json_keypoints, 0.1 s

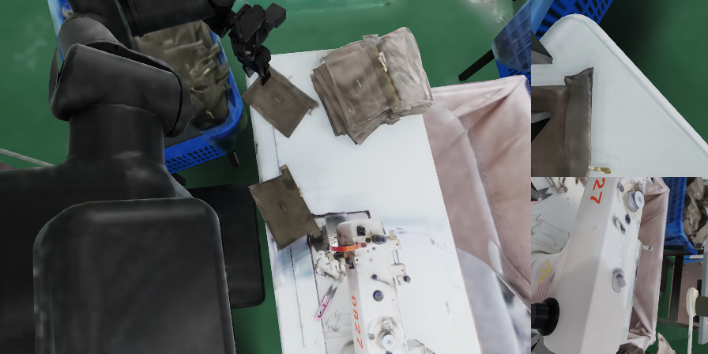R 260 -328 215, 80 21 -57, 27 -96 1, 107. L 189 506 16, 7 -7 -99, 73 -68 11, 44. Camera 161 40 834, 2 18 -98, 99 -11 0
{"right": {"points": [164.5, -353.8, 282.7, 243.0, -267.0, 214.0, 277.0, -389.0, 215.5]}, "left": {"points": [180.4, 515.3, 135.4, 212.6, 484.6, 19.5, 166.0, 528.2, 12.7]}}

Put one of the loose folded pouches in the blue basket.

{"left": {"points": [180.3, 515.4, 131.6, 212.1, 484.6, 15.5, 165.8, 528.0, 8.9]}}
